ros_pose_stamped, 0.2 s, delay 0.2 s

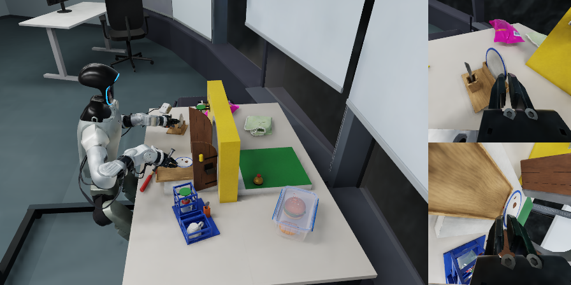R 284 -91 104, 60 42 -68, 55 40 73, 5. L 284 309 73, 73 56 -39, 66 -73 20, 5. Camera 367 -1108 909, 6 82 -57, 100 -8 0
right_pose: {position: {x: 0.2841, y: -0.0908, z: 0.1042}, orientation: {x: 0.419, y: 0.815, z: 0.355, w: 0.185}}
right_gripper: {position: 0.0054}
left_pose: {position: {x: 0.2839, y: 0.3085, z: 0.0732}, orientation: {x: -0.757, y: -0.349, z: -0.539, w: 0.118}}
left_gripper: {position: 0.0053}

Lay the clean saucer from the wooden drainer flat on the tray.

right_pose: {position: {x: 0.2763, y: -0.1272, z: 0.1356}, orientation: {x: 0.549, y: 0.781, z: 0.269, w: 0.127}}
right_gripper: {position: 0.0000}
left_pose: {position: {x: 0.2789, y: 0.2945, z: 0.1102}, orientation: {x: -0.746, y: -0.282, z: -0.589, w: 0.130}}
left_gripper: {position: 0.0000}
